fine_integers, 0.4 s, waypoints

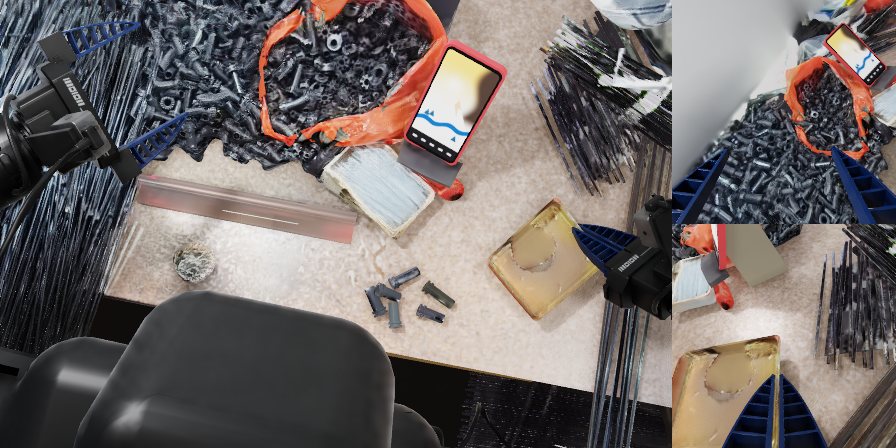R 327 -347 36, 41 64 -65, 72 -66 -20, 4. L 368 187 223, 72 -65 -24, -66 -54 -52, 102. Camera 122 -65 1032, 15 3 -99, 20 -98 0
32744,-34691,3616,-23045,-8895,-9194,433,36802,18659,22306,19077,-14596,18652,10220

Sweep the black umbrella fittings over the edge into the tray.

32770,-34769,4106,-23023,-8885,-9230,0,36811,18660,22324,19091,-14601,18643,10220
